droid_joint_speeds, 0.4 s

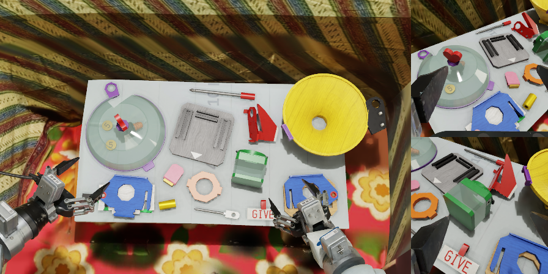R joints -108 56 32 128 14 -21 -14, 328 -172 153, 70 41 -58, 54 -84 7, 86. L joints 109 -65 -60 -123 -22 20 47, 328 252 217, 70 -54 -47, -56 -82 11, 90. Camera 117 -5 1316, 27 2 -96, 7 -100 0

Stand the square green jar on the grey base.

[0.89, -0.80, -0.14, -0.14, 0.15, -0.04, -0.94, 0.16, -0.85, 0.40, 0.98, 0.46, 0.29, -0.14, 0.24, 0.11]
